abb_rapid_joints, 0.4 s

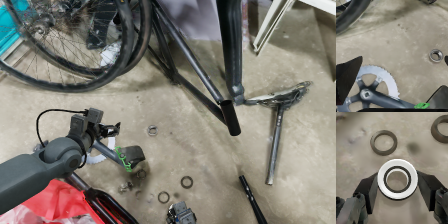R joints -82 71 -2 92 12 -28 7, 308 -63 34, 52 26 -81, 44 -90 0, 49. L joints 27 -39 41 -92 -74 15 -27, 584 193 220, 72 -19 -67, -26 -97 0, 101. Camera 100 -45 1196, 47 2 -88, 4 -100 0
T_ROB_R: MoveAbsJ [-81.6,71.0,-1.7,91.6,11.5,-28.3,7.3], vmax, fine, tool0;
T_ROB_R: g_MoveTo 48.6;
T_ROB_L: MoveAbsJ [26.6,-39.0,41.1,-91.9,-73.5,14.7,-26.7], vmax, fine, tool0;
T_ROB_L: g_MoveTo 100.5;

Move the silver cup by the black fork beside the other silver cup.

T_ROB_R: MoveAbsJ [-71.9,75.1,-0.7,91.2,16.0,-36.0,10.4], vmax, fine, tool0;
T_ROB_R: g_MoveTo 4.2;
T_ROB_L: g_MoveTo 101.4;
